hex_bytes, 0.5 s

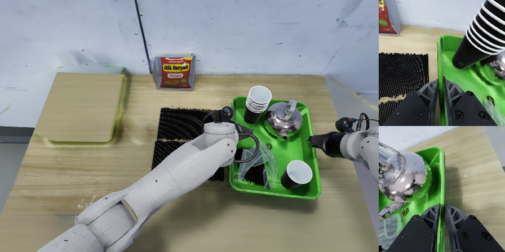R 404 739 365, -20 84 50, 95 29 -11, 9. L 148 743 424, 29 74 60, 96 -23 -17, 10. Camera 832, 0 87 50, 100 0 0

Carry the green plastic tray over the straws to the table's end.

74C9D5963800800800FFF6A68CE9D27E47F481EFFF
